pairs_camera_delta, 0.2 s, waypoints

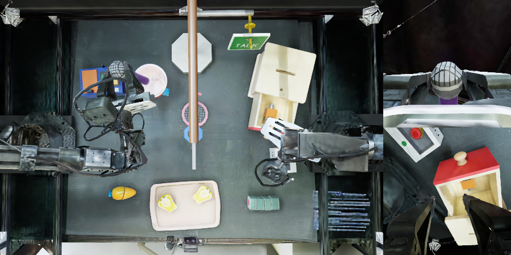R 260 17 709, 18 -5 98, -86 -49 13, 36. L -171 -136 604, -18 -97 15, 94 -21 -25, 37. Camera 861, 0 -4 -100

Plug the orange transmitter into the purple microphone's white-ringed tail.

R: position x=-6 y=-27 z=+5 rotation rx=-3.6 ry=-3.9 rz=-8.3 grip=+1 | L: position x=+6 y=+2 z=-7 rotation rx=+1.0 ry=+1.1 rz=+1.1 grip=-36
